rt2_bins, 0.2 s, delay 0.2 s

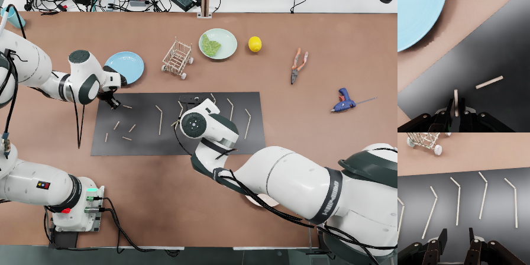R 298 46 107, 44 -1 -90, -3 -100 0, 40. L 411 439 14, 0 -1 -100, -59 -80 1, 15. Camera -105 33 1017, 36 0 -93, 1 -100 0

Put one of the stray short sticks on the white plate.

0 132 112 134 127 126 111 141 128 128 140 128 128 128 254
